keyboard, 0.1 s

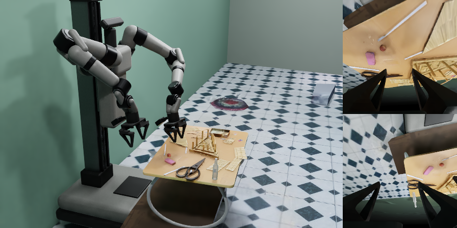R -150 665 1480, 15 99 -7, 49 -1 87, 89. L 33 743 1687, 21 97 -13, 58 -1 82, 59. Camera 829, 0 34 94, 100 0 0

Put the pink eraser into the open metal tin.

R> a1 f1 L> a9 f5 s22 e2
